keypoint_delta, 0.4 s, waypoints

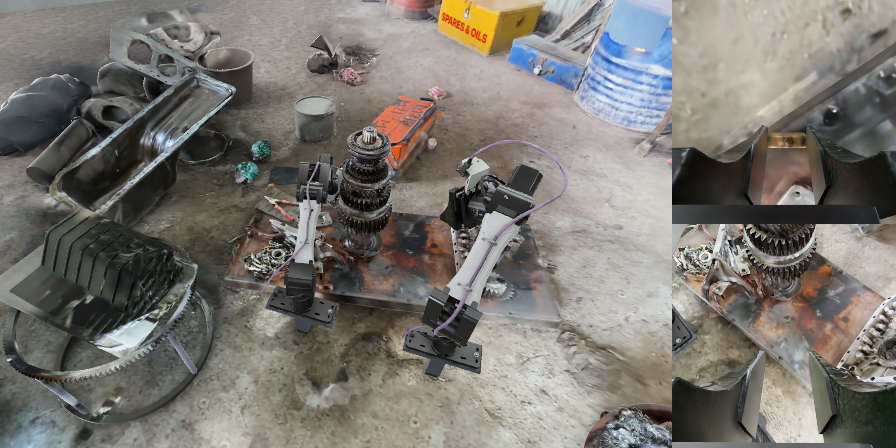R 295 649 676, -46 46 76, 86 0 52, 41. L 8 1084 1185, 39 82 42, 73 1 -68, 36. Camera 1095, 1 72 70, 100 -1 0

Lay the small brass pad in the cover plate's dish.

R500500500496500498503500502 L499499495491503501508505486
